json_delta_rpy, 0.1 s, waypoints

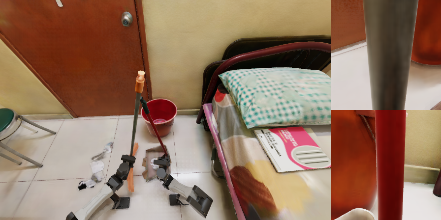R 288 -143 173, 98 -22 -1, -21 -96 21, 16. L 281 134 187, 94 -15 -30, -22 -95 -24, 15. Camera -86 -115 1209, 62 -3 -78, -5 -100 0

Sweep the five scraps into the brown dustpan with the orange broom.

{"right": {"position": {"x": 1.3, "y": 2.7, "z": 2.0}, "rotation": {"roll": 0.3, "pitch": 0.1, "yaw": 0.0}, "grip": 0.00}, "left": {"position": {"x": -2.2, "y": 4.8, "z": -2.2}, "rotation": {"roll": 0.5, "pitch": 0.0, "yaw": 0.5}, "grip": 0.01}}
